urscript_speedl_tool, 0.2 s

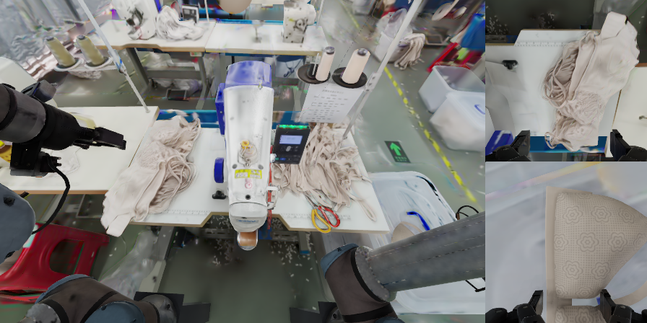R 715 843 147, 0 100 0, 34 0 94, 66. L -350 346 311, 1 88 47, -100 -1 6, 88. Camera 754, -3 81 59, 100 3 0

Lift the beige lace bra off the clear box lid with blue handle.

speedl(in_tool([0.000, -0.001, 0.010, 0.00, 0.00, 0.00]), a=5) # right
rq_move(62) # right
speedl(in_tool([0.000, 0.000, 0.000, 0.00, 0.00, 0.00]), a=5) # left
rq_move(0) # left
